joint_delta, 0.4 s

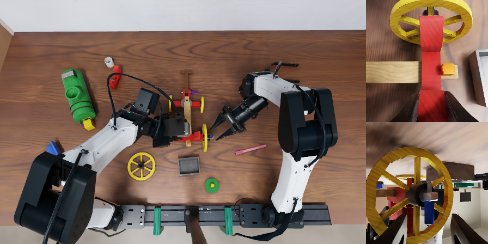R joints 8 128 81 -79 -52 49, 269 -86 76, -46 73 -50, -85 -52 2, 35. L joints -20 94 48 -27 38 62, 258 45 88, 2 -64 -76, -100 -2 0, 20. Camera 56 27 794, 34 0 -94, 0 -100 0

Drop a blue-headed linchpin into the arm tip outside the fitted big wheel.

R483492587422559424501 L500500500500500500485
